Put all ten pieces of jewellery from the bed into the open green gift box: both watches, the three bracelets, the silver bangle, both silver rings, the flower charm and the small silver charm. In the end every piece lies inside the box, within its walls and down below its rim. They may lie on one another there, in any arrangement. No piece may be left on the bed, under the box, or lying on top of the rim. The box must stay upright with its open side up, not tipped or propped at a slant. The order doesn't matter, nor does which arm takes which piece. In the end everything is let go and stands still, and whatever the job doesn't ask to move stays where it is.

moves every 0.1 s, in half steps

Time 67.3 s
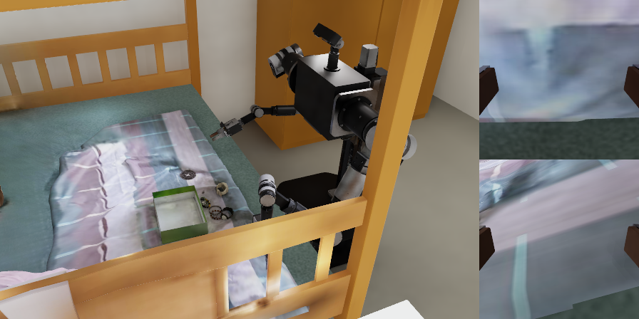C535 R459815755413537467478530593075e603794812 L527810528499600500464499593075e589790545

L482502519499500504500e494500510
L433506566497504512500e475502542
L379502629496506522500e452500578
L345482688496510533500e439492607
L334452727498514542500e437484623
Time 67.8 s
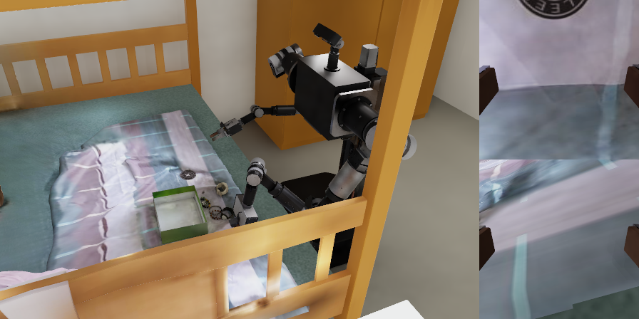C535 R459815755413537467478530593075e603794812 L497808561477597498470495595075e579789562

L343422748501514548500e441474629
L372400738503514546500e450468618
L410400697504512538500e463468595
L452432623504508523500e479478560
L485474544501504509500e494492521
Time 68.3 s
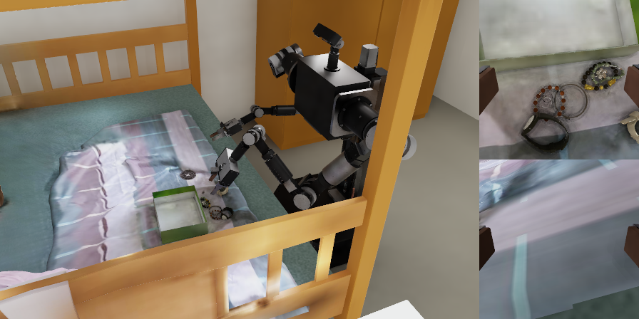C535 R459815755413537467478530593075e603794812 L471787610446584504483485597075e569782586

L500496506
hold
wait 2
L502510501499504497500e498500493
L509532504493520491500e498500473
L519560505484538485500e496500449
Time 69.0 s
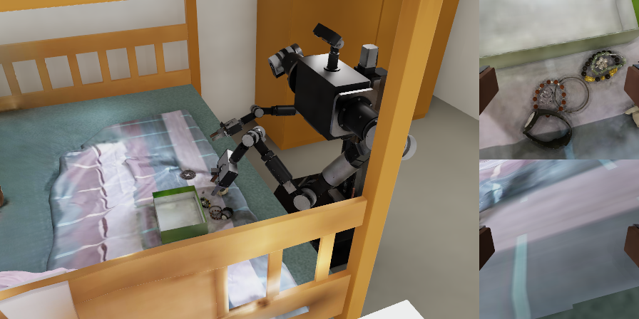C535 R459815755413537467478530593075e603794812 L472790611449586506490487599075e569782584

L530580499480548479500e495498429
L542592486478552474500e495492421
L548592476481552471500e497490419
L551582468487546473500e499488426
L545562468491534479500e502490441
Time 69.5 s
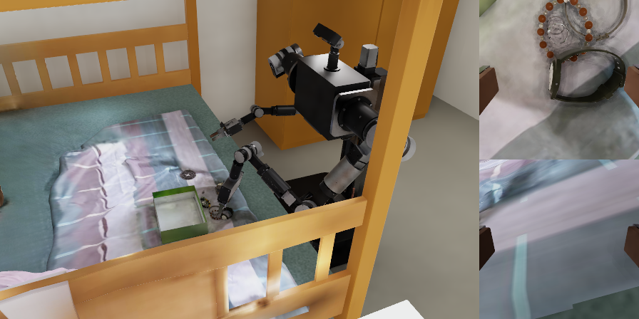C535 R459815755413537467478530593075e603794812 L485815607477597510540500592075e568780564

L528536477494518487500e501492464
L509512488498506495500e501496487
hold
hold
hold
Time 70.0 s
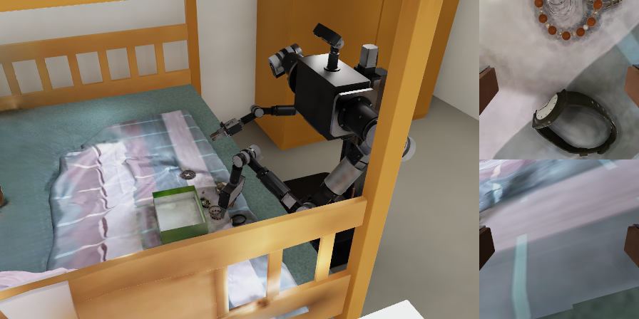C535 R459815755413537467478530593075e603794812 L488818605482598509545500590075e568779559

hold
L506502496500516500488
L510506491500532500488
L511506487500532500484
L511504487500532500487
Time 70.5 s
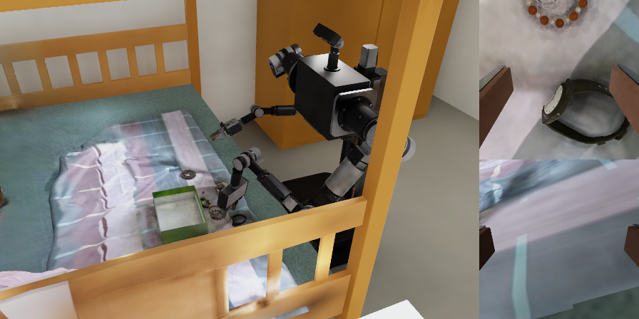C535 R459815755413537467478530593075e603794812 L490819604484598513561500580057e569779555

L511506487500534500484
L511506487500532500487
L511504487500532500495e506500485
L511504487500534500500e506502490
L510510491500530500500
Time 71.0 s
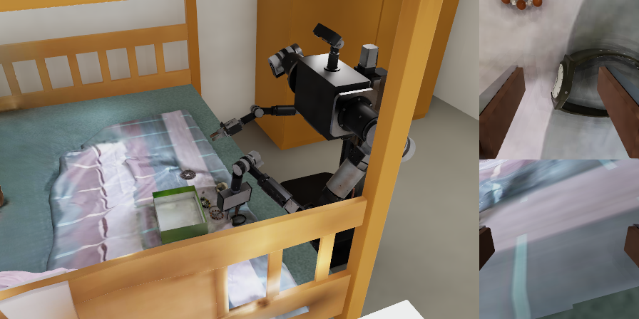C535 R459815755413537467478530593075e603794812 L493820601489598518584500555043e570777549

L508512490500528500500
L504516495500516500500
L501522498
L502526501
L500526500e511518517
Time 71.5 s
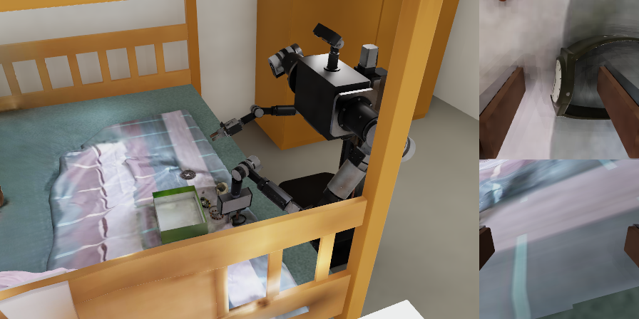C535 R459815755413537467478530593075e603794812 L494826599491598519590500544043e571778547

L500514500e508516518
L500510504
L499512502
L502506501500500500460
L502502501500500500460
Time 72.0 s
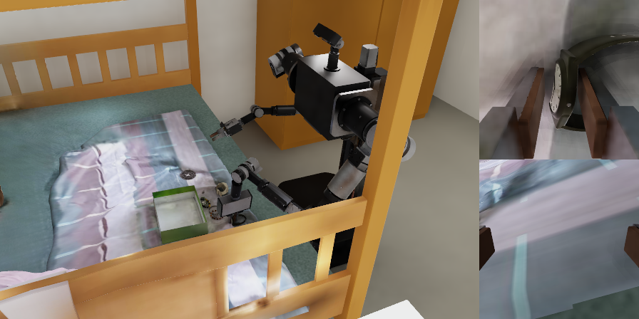C535 R459815755413537467478530593075e603794812 L494828600491598519590500544012e572780549

L500500500500500500482
L500500500500500500495
L500500500500500500495
L500500500500500500495
L500490500
L500480500
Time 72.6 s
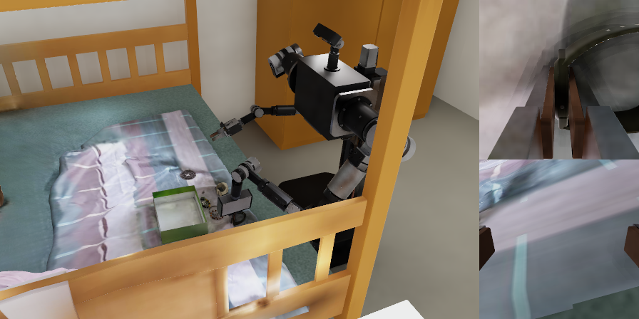C535 R459815755413537467478530593075e603794812 L494828600491598519590500544006e572780549

L498478499
L498478499
L499476502
L499476502
L500476500
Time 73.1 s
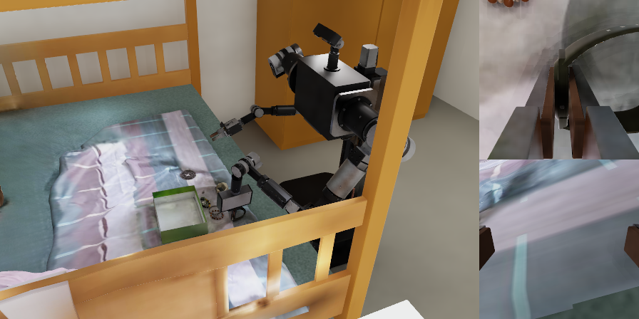C535 R459815755413537467478530593075e603794812 L494822600491598519590500544006e570778549

L500476500
L497488501
hold
hold
hold
L448478490497484507495e477480510
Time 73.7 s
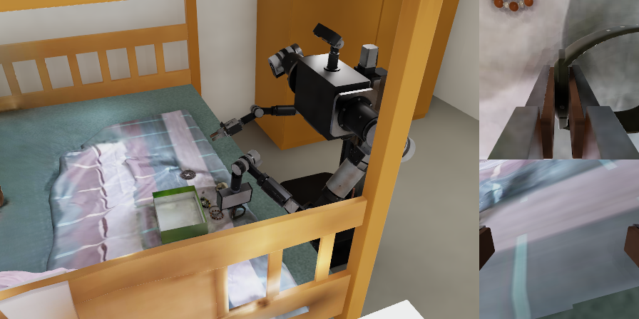C535 R459815755413537467478530593075e603794812 L491818599489598518588501547006e568775550

L337422471491450524495e429434532
L276372457487432538495e402396552
L333386467492450531495e428414542
L436450488497480512495e472462517
L489490500
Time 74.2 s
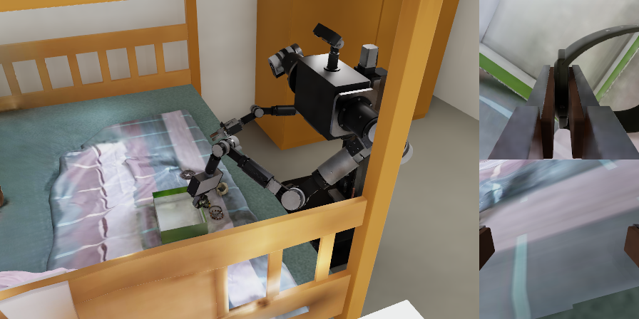C535 R459815755413537467478530593075e603794812 L455797592464593502562522576006e553759558

hold
hold
hold
L492506499502498501495e500500500
L468520498505490504495e497498507
L443538497510482506495e493494519
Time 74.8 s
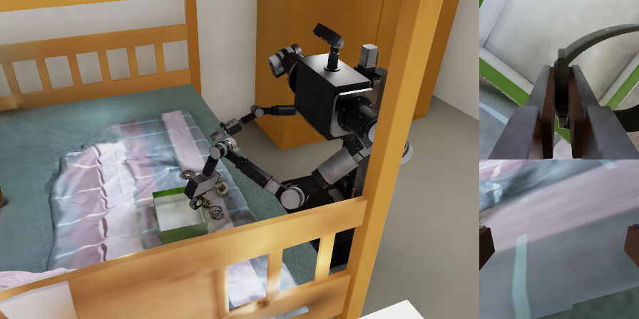C535 R459815755413537467478530593075e603794812 L452799592463593503559521578006e552759559

L427552495512478507495e489490523
L423562489513474510495e486486529
L429568485513472511495e488488530
L438570482512474509495e488484530
L453562482509480506495e489484528
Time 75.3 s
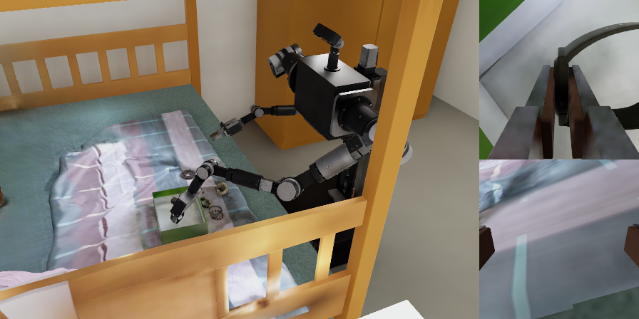C535 R459815755413537467478530593075e603794812 L430818588452588504534514593006e549755567

L471548486507486505495e491490522
L486528492505492504495e498498510
L496510499e499500504
L500504500
hold
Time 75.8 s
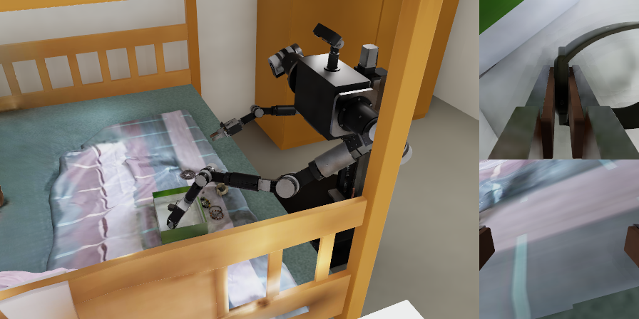C535 R459815755413537467478530593075e603794812 L427823587450587504529512595006e548754569

hold
hold
hold
L500498500500500500540
L500498500500500500540
L500498500500500500521
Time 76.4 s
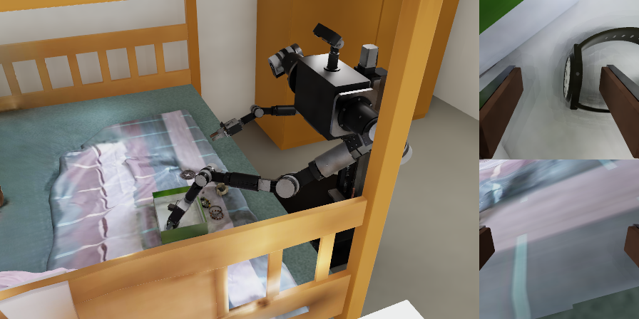C535 R459815755413537467478530593075e603794812 L427823587450587504529512595045e548754569

hold
L500488500e496488483
L500478500e494486476
L499476497
L498476499
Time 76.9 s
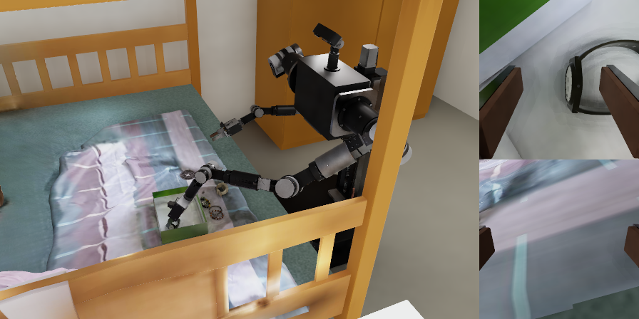C535 R459815755413537467478530593075e603794812 L427819587450587504529512595045e547752566

L500486500
hold
hold
hold
L506500507501498498500e501502503
L525496525505492493500e504510506
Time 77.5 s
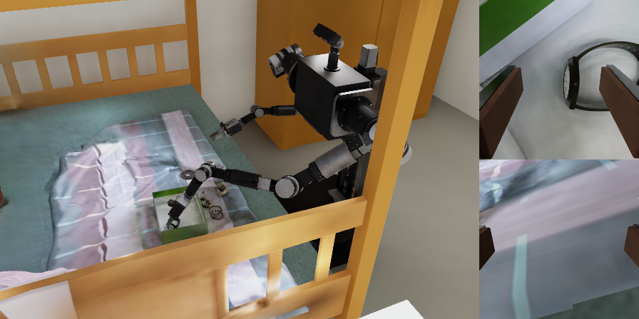C535 R459815755413537467478530593075e603794812 L429818588451587504527511596045e548753566

L549488545510486487500e510520508
L570480557512480481500e513526511
L582474558512476479500e514532514
L588468554512476481500e518534514
L590466544511474483500e519534512
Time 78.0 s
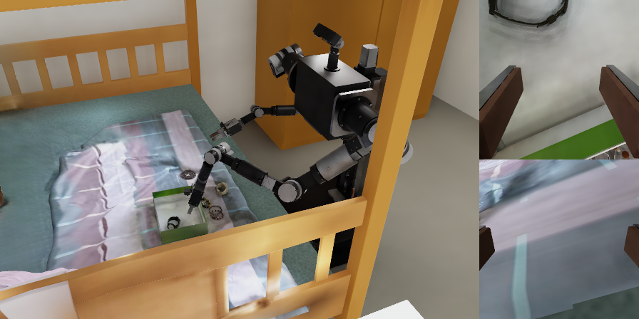C535 R459815755413537467478530593075e603794812 L448812601466594505509498600045e551759569

L585468531508476484500e517530511
L567474520504482489500e513522511
L539484511502490494500e508512507
L513494505e501502503
hold
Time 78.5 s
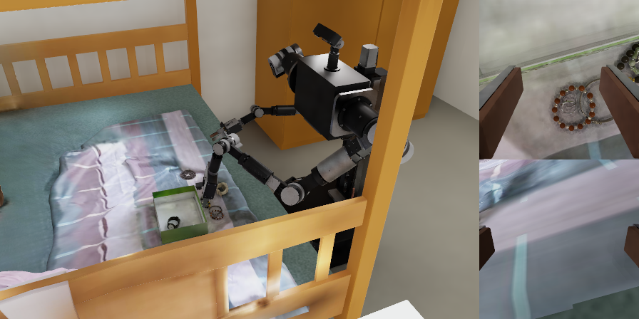C535 R459815755413537467478530593075e603794812 L463806606474597504494494600045e554764571

hold
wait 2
L506510502500492496500e499500508
L523536511502476484500e498500527
L544558524504462474500e500502545
L559566532502454468500e500502554
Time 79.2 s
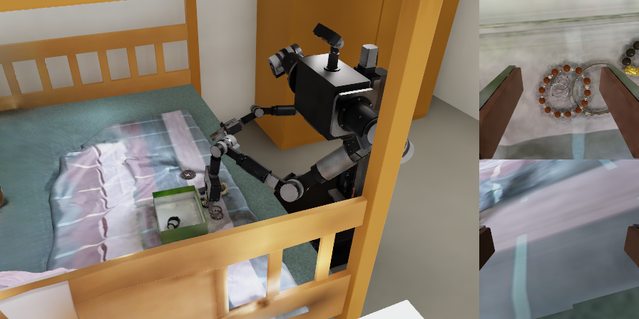C535 R459815755413537467478530593075e603794812 L470815609488599501471495595045e553764577

L557558531501458470500e501500552
L539536522499476480500e501500535
L515512510498492493500e500500511
L503502503
hold
